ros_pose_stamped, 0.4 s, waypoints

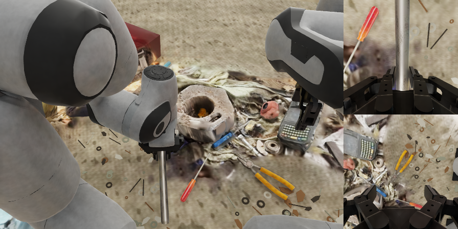R 337 -211 313, 2 -1 -100, -100 0 -2, 85. L 323 122 73, 0 1 -100, -24 97 1, 24. Camera -196 -8 850, 66 12 -74, 18 -98 0
right_pose: {position: {x: 0.3372, y: -0.2106, z: 0.3135}, orientation: {x: -0.707, y: 0.707, z: -0.009, w: 0.003}}
right_gripper: {position: 0.0849}
left_pose: {position: {x: 0.3232, y: 0.1221, z: 0.0732}, orientation: {x: -0.120, y: 0.993, z: 0.004, w: 0.001}}
left_gripper: {position: 0.0237}

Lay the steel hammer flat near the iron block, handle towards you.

left_pose: {position: {x: 0.3273, y: 0.0961, z: 0.0510}, orientation: {x: -0.001, y: 1.000, z: 0.000, w: -0.001}}
left_gripper: {position: 0.0000}
